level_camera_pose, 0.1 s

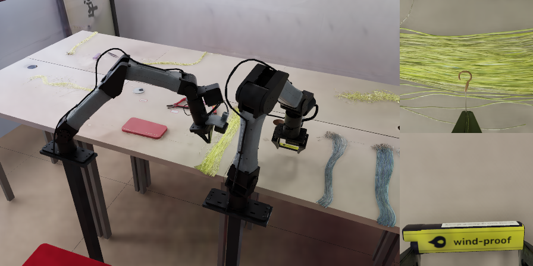R 330 805 1055, 9 96 25, 93 1 -37, 74. L 33 800 1096, 29 96 -3, -36 8 -93, 0. Camera 845, 0 57 82, 100 0 0
R583701514509596525593501463074 L508700524529596497464508407000

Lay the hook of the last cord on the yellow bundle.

R583705513509597523593501463068 L509703524526596498464508407000
